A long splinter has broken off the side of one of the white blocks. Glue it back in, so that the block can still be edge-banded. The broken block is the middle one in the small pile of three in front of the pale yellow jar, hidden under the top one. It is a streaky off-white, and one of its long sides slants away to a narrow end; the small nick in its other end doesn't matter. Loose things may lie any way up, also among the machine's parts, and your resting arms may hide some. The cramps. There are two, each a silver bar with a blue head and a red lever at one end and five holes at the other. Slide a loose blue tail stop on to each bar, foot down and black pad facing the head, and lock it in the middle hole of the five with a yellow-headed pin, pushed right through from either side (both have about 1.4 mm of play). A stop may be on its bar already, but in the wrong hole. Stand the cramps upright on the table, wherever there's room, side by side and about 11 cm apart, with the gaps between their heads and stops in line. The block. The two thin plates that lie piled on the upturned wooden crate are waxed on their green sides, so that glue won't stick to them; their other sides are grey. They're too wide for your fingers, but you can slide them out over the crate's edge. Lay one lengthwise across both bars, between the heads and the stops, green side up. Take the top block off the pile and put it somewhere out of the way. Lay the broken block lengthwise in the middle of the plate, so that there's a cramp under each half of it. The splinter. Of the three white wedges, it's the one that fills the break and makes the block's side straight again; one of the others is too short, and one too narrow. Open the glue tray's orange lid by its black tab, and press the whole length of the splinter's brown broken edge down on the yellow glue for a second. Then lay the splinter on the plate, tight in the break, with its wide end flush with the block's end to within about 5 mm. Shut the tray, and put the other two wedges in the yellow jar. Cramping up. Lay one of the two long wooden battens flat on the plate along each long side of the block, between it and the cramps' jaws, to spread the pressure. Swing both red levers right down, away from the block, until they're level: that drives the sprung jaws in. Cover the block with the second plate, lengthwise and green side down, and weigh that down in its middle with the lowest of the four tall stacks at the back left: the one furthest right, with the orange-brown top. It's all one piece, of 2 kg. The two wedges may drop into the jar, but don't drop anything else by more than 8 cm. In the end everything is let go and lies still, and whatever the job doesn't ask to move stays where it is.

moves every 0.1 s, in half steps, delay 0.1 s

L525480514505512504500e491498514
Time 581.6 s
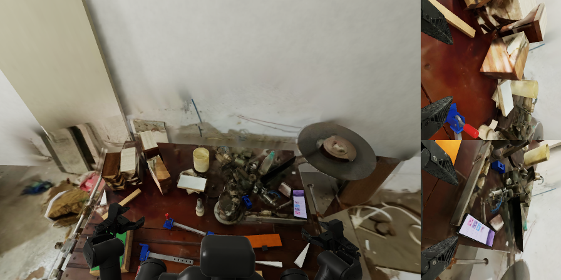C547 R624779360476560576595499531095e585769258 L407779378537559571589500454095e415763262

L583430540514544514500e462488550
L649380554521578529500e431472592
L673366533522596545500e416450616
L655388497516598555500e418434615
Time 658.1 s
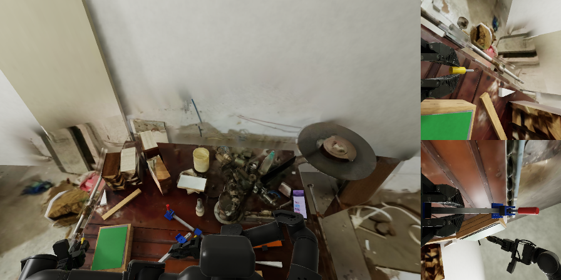C547 R449788328408539496462415538012e590730332 L338794343474563573594501533014e379676277

L499496502
L499496502
L497496501
L497496501
L497496501
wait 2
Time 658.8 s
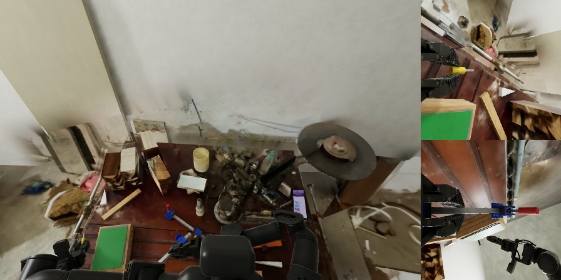C547 R449788328408539496462415538012e590730332 L338794343474563573594501533014e379676277

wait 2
L502488505498506499490e504488501
L510460519494520500490e515458510
L523426530485536501490e533420525
L545404540473552503490e554392544
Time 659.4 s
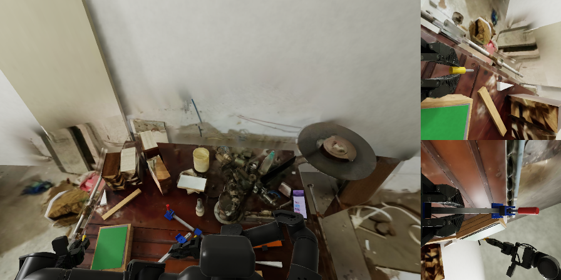C547 R449788328408539496462415538012e590730332 L340788346482566573597500523014e382670279

L574400543463562501490e573384566
L599412537455564500490e589394583
L609436524451558499490e593414588
L601460510456546498490e583442580
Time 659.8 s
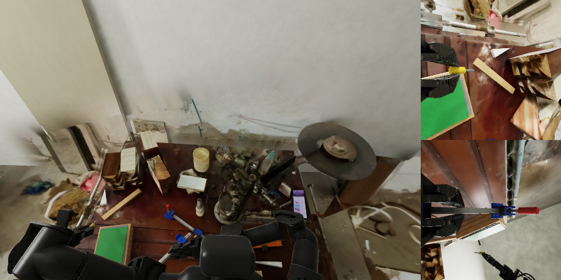C547 R449788328408539496462415538012e590730332 L357769353511583555598499481014e395650290

L566482499468528501490e556468555
L529498496485512501490e525488524
L508504497
L500504494
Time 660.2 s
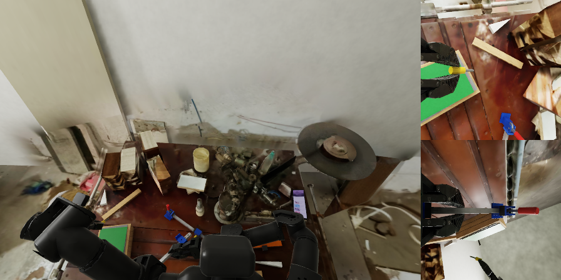C547 R449788328408539496462415538012e590730332 L368765354519591537593495465014e405643300

L500504494
L500504496
L500504496
hold
hold
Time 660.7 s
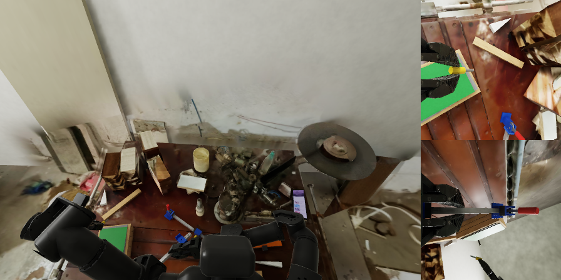C547 R449788328408539496462415538012e590730332 L368765354519591536593494465014e405643300

hold
L510502502500504500490e502500501
L536508507496512499490e503498503
L573514515493526497490e508498507
L610518520493540497490e513496511
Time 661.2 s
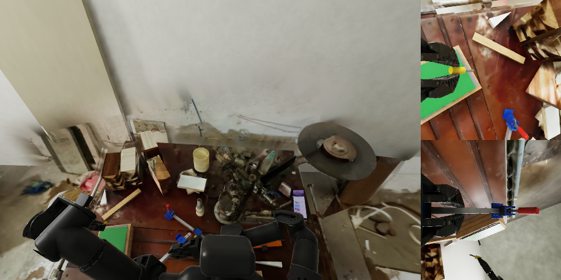C547 R449788328408539496462415538012e590730332 L373767353522592533591492459014e406643301

L635520517491550496490e516494515
L653520509488560498490e519492518
L659516502490570503490e523490519
L660512494493578506490e527490519
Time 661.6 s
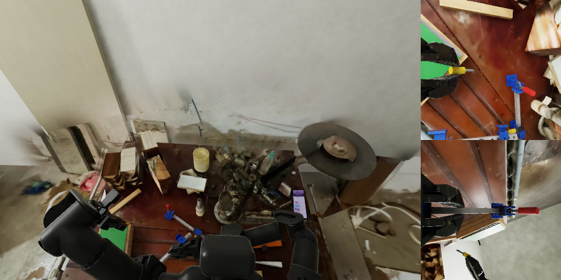C547 R449788328408539496462415538012e590730332 L399772355532594514569487429014e409642303

L655508486495584509490e529490519
L644506480498588512490e529490519
L630502479503590514490e532488516
L615498479510590514490e533488515
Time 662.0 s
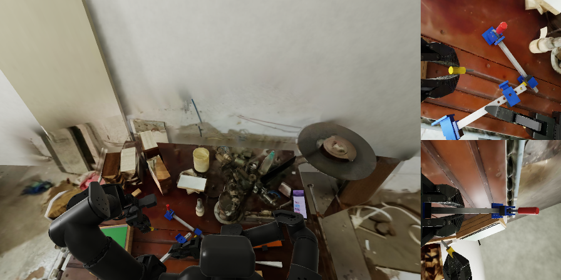C547 R449788328408539496462415538012e590730332 L428774351526596493517488402014e414640307

L602496485514588514490e532488512
L592494490515582512490e530490511
L581492494515574512490e526490510
L572492497515564510490e525492507
